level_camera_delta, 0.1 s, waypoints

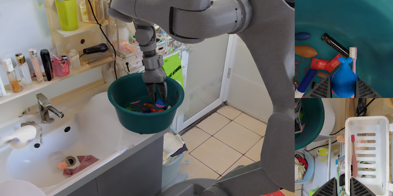R 101 439 1331, -50 81 31, -58 -58 57, 21. L 58 785 1123, 19 98 -8, 91 -21 -35, 38. Base. Camera 876, 0 57 82, 100 0 0

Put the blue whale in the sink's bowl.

R499500500500499501501 L498492502501500501494 B500500500
